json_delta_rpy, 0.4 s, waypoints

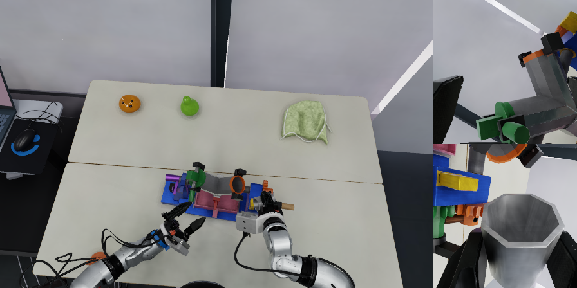R 324 -138 249, 81 13 -58, 57 12 82, 39. L 285 52 219, 60 -77 23, -24 -44 -87, 81. Camera 39 -18 1109, 47 3 -88, 6 -100 0

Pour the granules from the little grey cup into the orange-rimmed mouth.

{"right": {"position": {"x": -26.2, "y": -10.1, "z": -14.9}, "rotation": {"roll": 16.0, "pitch": 3.8, "yaw": -0.7}, "grip": 0.00}, "left": {"position": {"x": -0.1, "y": -0.2, "z": 0.2}, "rotation": {"roll": -0.1, "pitch": -0.1, "yaw": -0.1}, "grip": 1.00}}
